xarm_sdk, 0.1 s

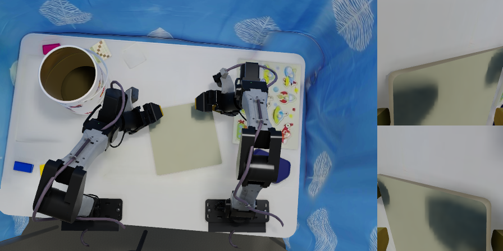R 327 -133 37, -1 70 -71, 2 -71 -70, 75. L 290 40 37, 22 -67 -71, 24 -66 71, 75. Camera 81 -79 1364, 14 0 -99, 1 -100 0
right.set_servo_cartesian([327.2, -132.9, 37.2, -135.2, -0.4, 1.2])
right.set_gripper_position(678)
left.set_servo_cartesian([290.5, 40.1, 37.4, 134.9, 0.9, 19.3])
left.set_gripper_position(675)

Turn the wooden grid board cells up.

right.set_servo_cartesian([310.9, -107.6, 53.9, -129.3, 2.6, 3.2])
left.set_servo_cartesian([291.9, 22.3, 61.3, 130.3, -0.2, 15.7])
left.set_gripper_position(680)
